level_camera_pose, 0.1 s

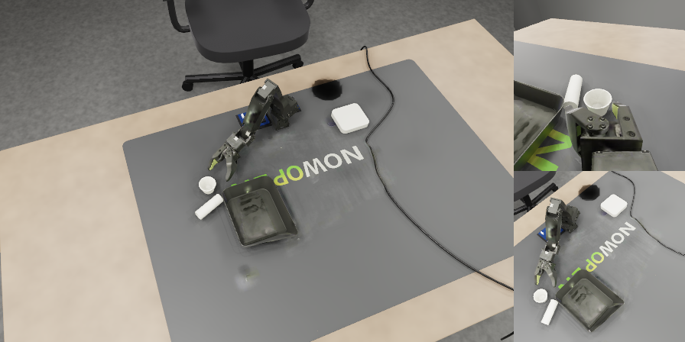R -86 723 454, -67 30 -68, -70 3 71, 40. Camera 763, 0 85 53, 100 0 0
R478681363433530432430503571040

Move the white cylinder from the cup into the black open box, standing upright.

R477682362433533433430504572041
